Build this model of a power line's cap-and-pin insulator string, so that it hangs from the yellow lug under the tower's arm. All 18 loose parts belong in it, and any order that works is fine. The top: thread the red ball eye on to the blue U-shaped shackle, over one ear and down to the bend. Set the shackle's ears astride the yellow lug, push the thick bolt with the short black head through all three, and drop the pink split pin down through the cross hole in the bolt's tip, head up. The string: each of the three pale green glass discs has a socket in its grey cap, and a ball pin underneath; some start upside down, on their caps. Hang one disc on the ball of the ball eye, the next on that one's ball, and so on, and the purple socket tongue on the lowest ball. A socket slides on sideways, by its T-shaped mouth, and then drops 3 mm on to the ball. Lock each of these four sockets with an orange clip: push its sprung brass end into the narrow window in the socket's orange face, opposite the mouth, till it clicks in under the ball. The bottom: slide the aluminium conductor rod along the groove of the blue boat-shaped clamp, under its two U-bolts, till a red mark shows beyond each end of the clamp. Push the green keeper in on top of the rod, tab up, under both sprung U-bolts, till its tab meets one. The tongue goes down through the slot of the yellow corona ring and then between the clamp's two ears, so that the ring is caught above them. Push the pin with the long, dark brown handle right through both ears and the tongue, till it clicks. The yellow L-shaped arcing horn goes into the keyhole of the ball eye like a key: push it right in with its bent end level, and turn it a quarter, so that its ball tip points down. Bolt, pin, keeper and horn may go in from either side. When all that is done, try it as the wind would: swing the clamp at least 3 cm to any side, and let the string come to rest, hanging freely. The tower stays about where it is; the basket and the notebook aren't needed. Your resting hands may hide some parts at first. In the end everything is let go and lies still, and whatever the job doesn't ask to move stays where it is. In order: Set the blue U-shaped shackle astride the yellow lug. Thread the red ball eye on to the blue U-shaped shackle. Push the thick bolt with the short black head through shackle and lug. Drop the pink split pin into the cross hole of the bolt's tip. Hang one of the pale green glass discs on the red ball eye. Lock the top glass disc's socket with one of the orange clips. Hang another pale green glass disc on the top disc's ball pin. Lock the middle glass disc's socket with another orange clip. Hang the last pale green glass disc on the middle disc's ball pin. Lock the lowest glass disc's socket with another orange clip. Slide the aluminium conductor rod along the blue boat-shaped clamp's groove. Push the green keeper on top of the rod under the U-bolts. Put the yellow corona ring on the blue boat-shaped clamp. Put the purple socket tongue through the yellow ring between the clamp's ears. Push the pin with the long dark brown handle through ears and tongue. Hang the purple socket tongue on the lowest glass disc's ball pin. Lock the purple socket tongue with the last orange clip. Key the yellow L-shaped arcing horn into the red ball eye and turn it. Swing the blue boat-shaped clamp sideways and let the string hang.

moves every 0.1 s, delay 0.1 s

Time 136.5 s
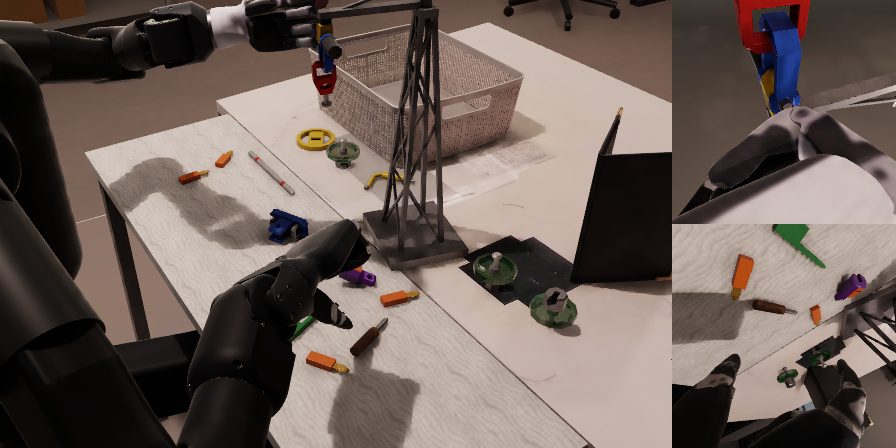C535 R501643416548582532496466594087e474614318 L494573473548444433581499559016e409613526

Le499491504
L499497501e499490504
L500497501
L500496501
L500495501
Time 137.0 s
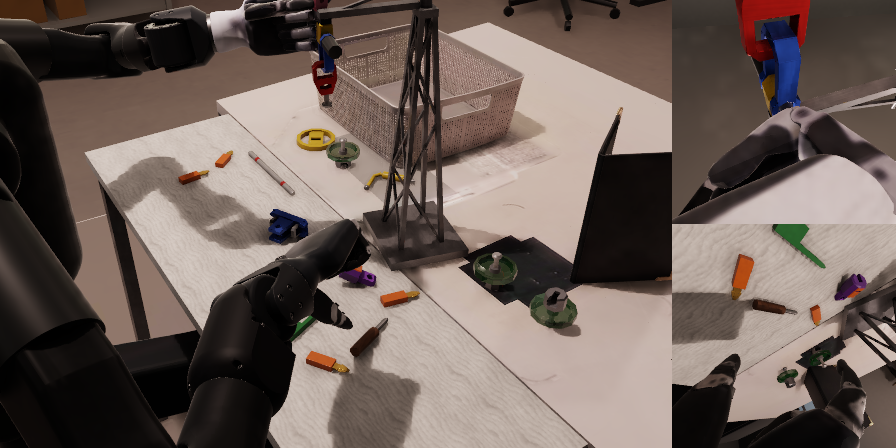C535 R501643416548582532496466594087e474614318 L494574474548444433581498559016e408611527

L500496500
L500497500
hold
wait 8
L500501502498500502500
L499501504497500502500
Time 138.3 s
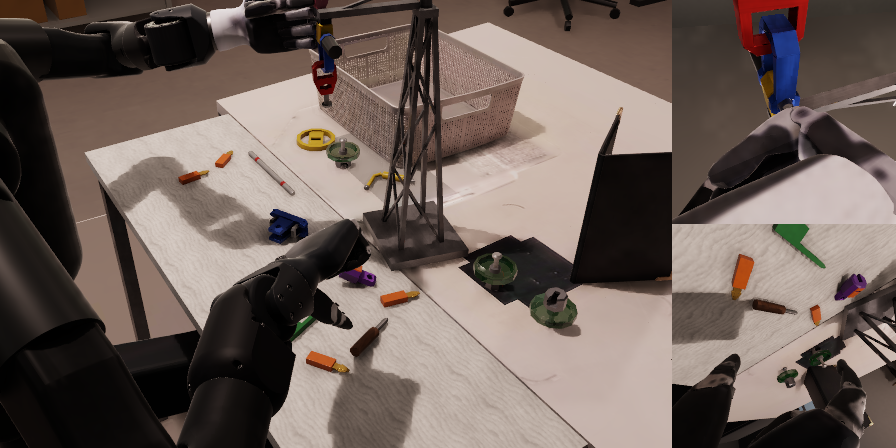C535 R501643416548582532496466594087e474614318 L494574474548443433581499559016e409611527

L499500505497500502500
L499500505497500502500e496492505
L499499503e497492504
hold
hold
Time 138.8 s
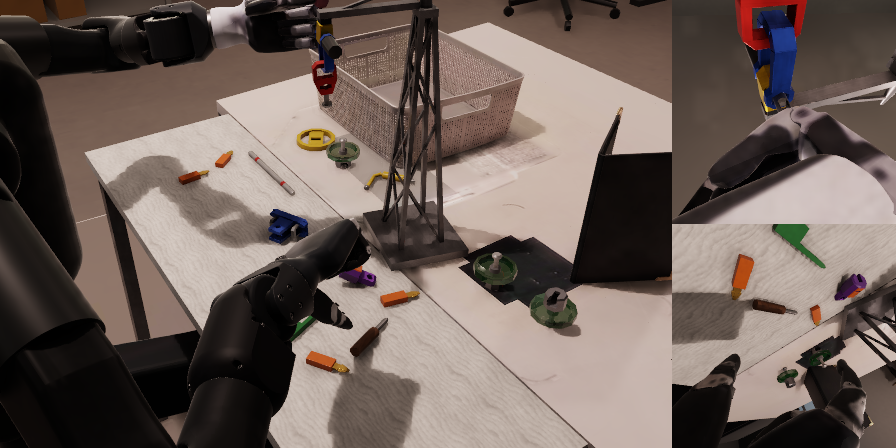C535 R501643416548582532496466594087e474614318 L494573476550442436581504559016e408609528

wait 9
L500500499
L499500497
L499500497
L500500498
hold
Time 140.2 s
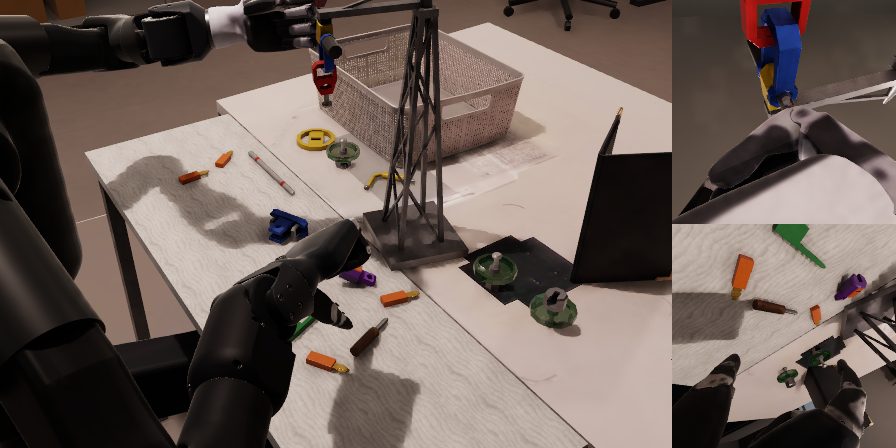C535 R501643416548582532496466594087e474614318 L494573476550442436580504559016e408609529

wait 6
L500503500
L500506501
L500506500
L501507501
L501506501
L500507502
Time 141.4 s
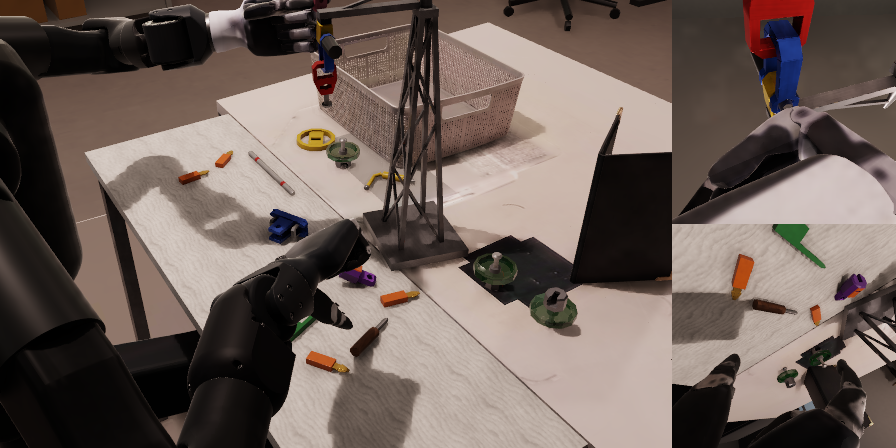C535 R501643416548582532496466594087e474614318 L494575475550442435581504559016e407610528

L500508501
L500508502
L500509501
L500509501
L500509501
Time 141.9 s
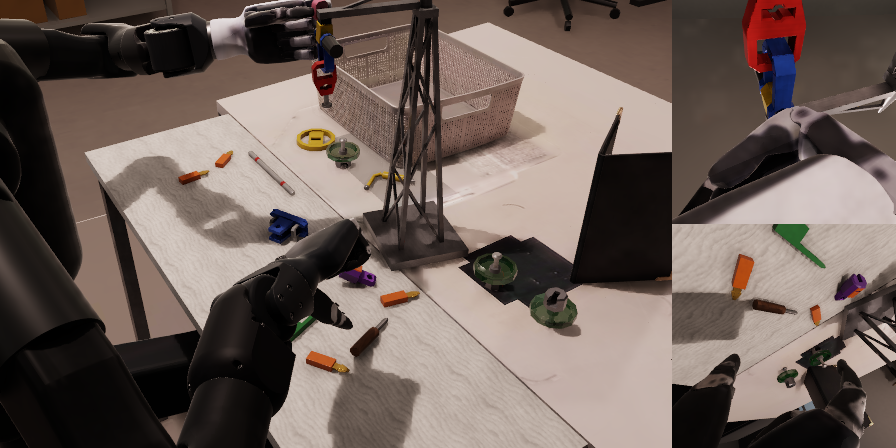C535 R501643416548582532496466594087e474614318 L494578475550442435581504559016e406612528

L500506501
L500503501
hold
hold
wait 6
L500500500499500501516
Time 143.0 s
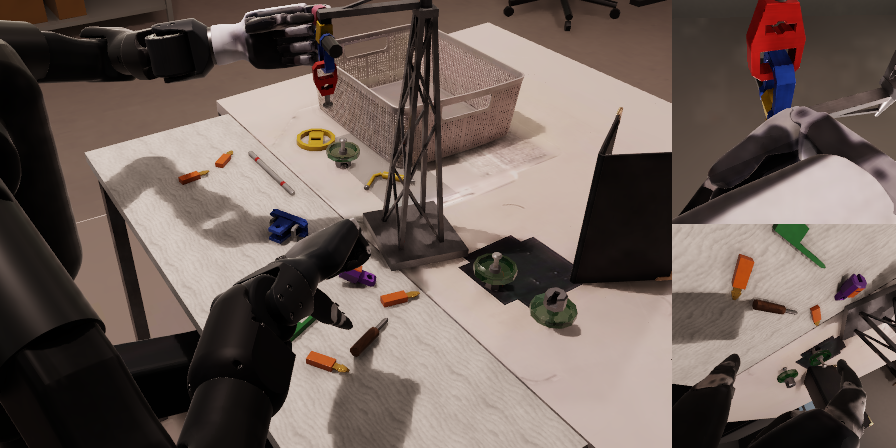C535 R501643416548582532496466594087e474614318 L494580476550442435581504559016e406613528

L500500500499500501516
L500500500500500500507
hold
hold
hold
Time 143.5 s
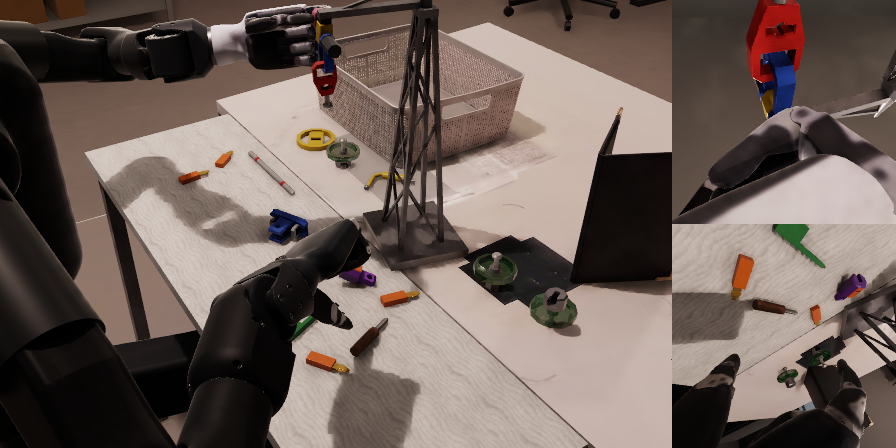C535 R501643416548582532496466594087e474614318 L494580476550442436581504559019e405614528

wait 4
R513504506499502498490 L496504505
R527508511498503496490 L492508510
R525506512499502497495 L492509511
R525505515499502497500 L489512515500498497500
R529506518498502496500 L485514516500497494500
